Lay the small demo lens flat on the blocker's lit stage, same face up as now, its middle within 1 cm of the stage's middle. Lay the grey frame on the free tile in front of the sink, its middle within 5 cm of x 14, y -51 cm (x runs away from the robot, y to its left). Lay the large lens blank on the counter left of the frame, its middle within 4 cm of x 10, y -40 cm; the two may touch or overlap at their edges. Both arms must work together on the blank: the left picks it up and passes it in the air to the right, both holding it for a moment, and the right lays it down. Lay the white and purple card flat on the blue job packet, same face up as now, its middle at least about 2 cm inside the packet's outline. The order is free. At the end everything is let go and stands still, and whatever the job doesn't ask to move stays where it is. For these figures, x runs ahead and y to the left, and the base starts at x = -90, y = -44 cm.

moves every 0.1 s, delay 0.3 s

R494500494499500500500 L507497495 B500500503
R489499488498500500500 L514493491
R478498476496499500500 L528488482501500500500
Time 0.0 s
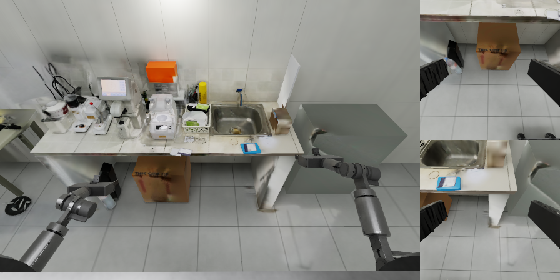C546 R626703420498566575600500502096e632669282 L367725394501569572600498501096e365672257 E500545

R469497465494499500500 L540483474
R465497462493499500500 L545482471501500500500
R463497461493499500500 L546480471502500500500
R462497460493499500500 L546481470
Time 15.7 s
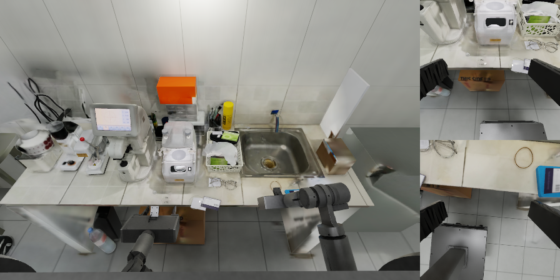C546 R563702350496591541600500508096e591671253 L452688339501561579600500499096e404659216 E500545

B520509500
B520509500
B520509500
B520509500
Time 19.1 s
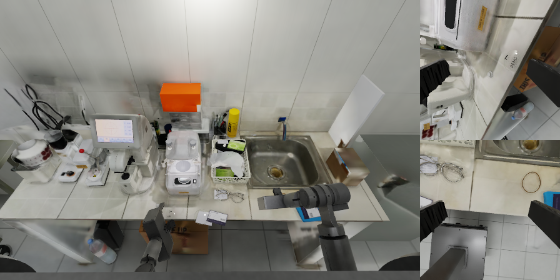C546 R567699350496591541600500509096e596667253 L455714345499557582525580445092e385669243 E500545

L499525510500502503500
L499519508
L500512505
L500505503
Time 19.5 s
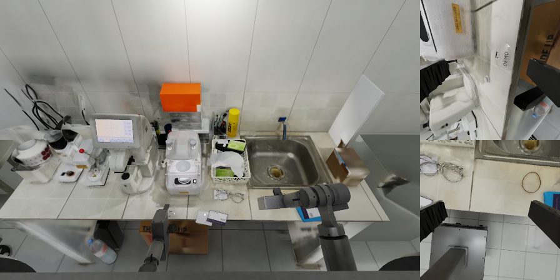C546 R567699350496591541600500509096e596667253 L454725348499557582501582443092e384670249 E500545

hold
hold
hold
L500506498
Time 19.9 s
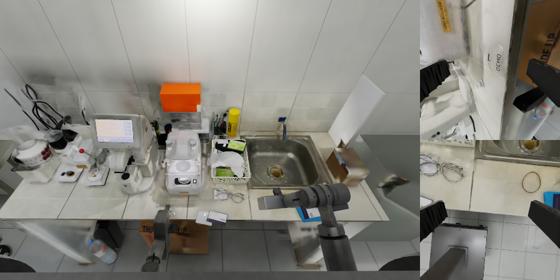C546 R567699350496591541600500509096e596667253 L454729350499556583501583444092e384670252 E500545

L500512496
L501518495501501500500
L501522494
L500522496
L500520497
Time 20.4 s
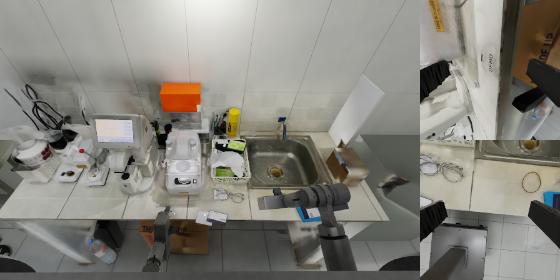C546 R567699350496591541600500509096e596667253 L454733349499556583500583444092e385670252 E500545

L500514499
L501509500
L501505499
L500502499
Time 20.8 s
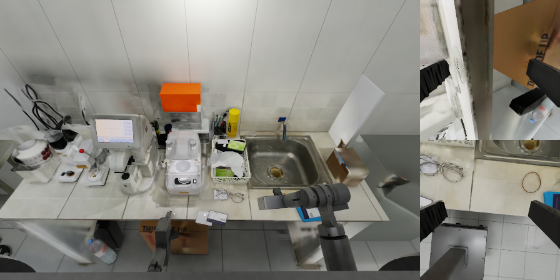C546 R567699350496591541600500509096e596667253 L454741347500556583500583444092e386670253 E500545

L500502495
L500501491
L500501491
L500501493
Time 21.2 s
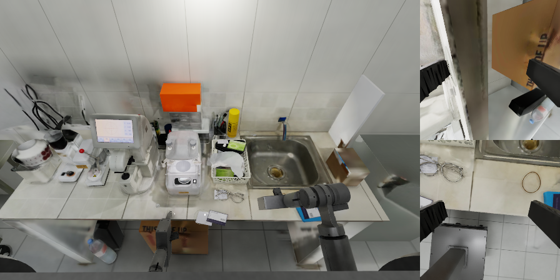C546 R567699350496591541600500509096e596667253 L455743347500555583500583445092e387670254 E500545

L500500497
L500498499
L500491500
L500485502
